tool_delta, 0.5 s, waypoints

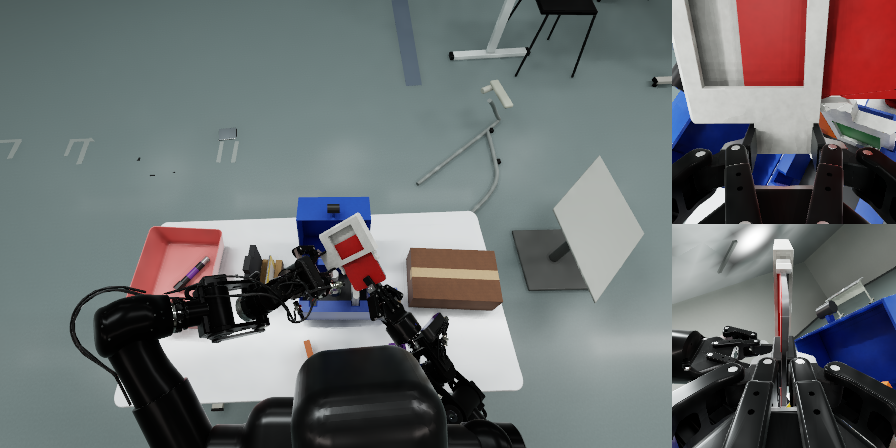R 74 877 333, -57 -26 78, 57 56 60, 6. L -32 901 395, 49 62 61, 47 41 -78, 45. Camera 1157, -1 87 49, 100 1 0

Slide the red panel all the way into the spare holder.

R502499517500500500494 L500500500500500500455
